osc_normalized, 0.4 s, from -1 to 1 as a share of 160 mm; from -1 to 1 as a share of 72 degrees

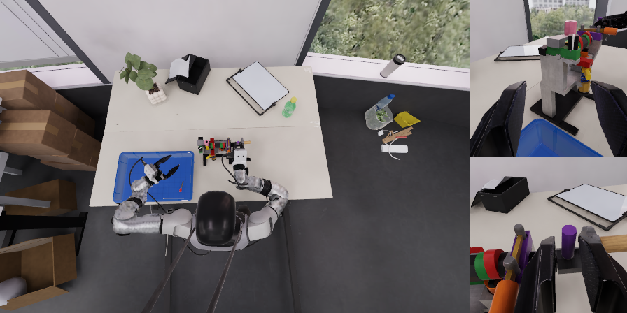R 344 -59 201, 98 6 -19, 5 -100 -6, 18. L 256 217 199, 68 -73 -5, -73 -68 -2, 51. Camera 19 -43 1053, 30 0 -95, 3 -100 1

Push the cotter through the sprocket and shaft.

[-0.126, -0.011, 0.022, 0.000, 0.000, 0.000, 0.55, -0.239, 0.003, -0.161, 0.298, -0.158, -0.267, 0.08]
